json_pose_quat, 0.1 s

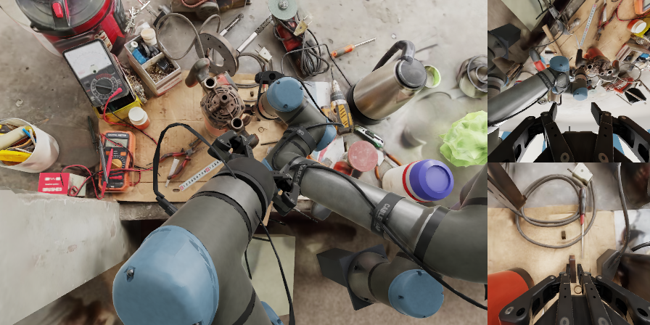R 602 -80 29, 21 -7 -98, -30 -96 1, 18. L 402 57 454, 37 -53 -76, 83 56 0, 72. Camera 337 185 908, 13 -19 -97, -28 -95 14
{"right": {"position": [0.602, -0.080, 0.029], "rotation": [0.019, 0.983, -0.148, 0.110], "gripper": 0.018}, "left": {"position": [0.402, 0.057, 0.454], "rotation": [0.306, 0.441, 0.829, -0.160], "gripper": 0.072}}

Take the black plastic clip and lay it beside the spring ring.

{"right": {"position": [0.603, -0.081, 0.026], "rotation": [0.020, 0.983, -0.149, 0.109], "gripper": 0.000}, "left": {"position": [0.401, 0.057, 0.454]}}
